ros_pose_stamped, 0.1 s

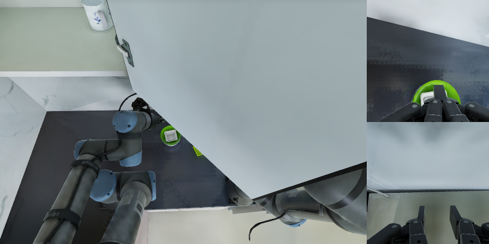R 379 -670 314, 50 0 -87, 1 -100 0, 33. L 304 93 173, 47 -30 -83, 7 -93 37, 0. Camera -152 4 975, 49 -3 -87, -3 -100 2
right_pose: {position: {x: 0.3786, y: -0.6701, z: 0.3138}, orientation: {x: -0.966, y: -0.006, z: -0.257, w: 0.000}}
right_gripper: {position: 0.0331}
left_pose: {position: {x: 0.3042, y: 0.0933, z: 0.1731}, orientation: {x: 0.954, y: 0.079, z: 0.232, w: 0.174}}
left_gripper: {position: 0.0000}

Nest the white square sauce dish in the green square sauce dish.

right_gripper: {position: 0.0338}
left_pose: {position: {x: 0.2747, y: 0.0854, z: 0.1136}, orientation: {x: 0.978, y: 0.086, z: 0.108, w: 0.155}}
left_gripper: {position: 0.0003}
